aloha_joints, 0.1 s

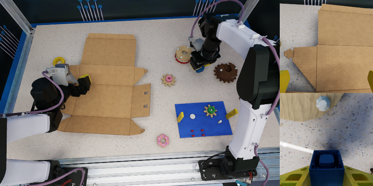R joints 2 125 101 -66 0 -14, 422 -278 42, 1 0 -100, 31 -95 0, 31. L joints 2 89 21 46 12 -4, 378 262 82, 90 -23 -37, -19 -97 14, 93. Camera -1 6 696, 42 -1 -91, -5 -100 -1
[0.036, 1.550, 0.362, 0.798, 0.208, -0.068, 1.00, 0.031, 2.188, 1.771, -1.146, -0.002, -0.252, 0.34]

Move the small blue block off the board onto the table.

[0.036, 1.550, 0.362, 0.798, 0.208, -0.068, 1.00, 0.020, 2.202, 1.774, -1.143, -0.003, -0.237, 0.29]
